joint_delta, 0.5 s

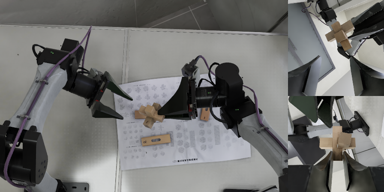R joints 25 96 50 16 -66 78, 248 -7 181, -7 97 -21, -28 -22 -93, 19. L joints -9 109 79 -79 65 -46, 257 103 190, -27 -87 -40, 82 -43 37, 54. Camera 146 42 1028, 17 1 -99, 4 -100 0

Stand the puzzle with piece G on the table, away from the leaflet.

R454420533225627582481 L459422468668501582500
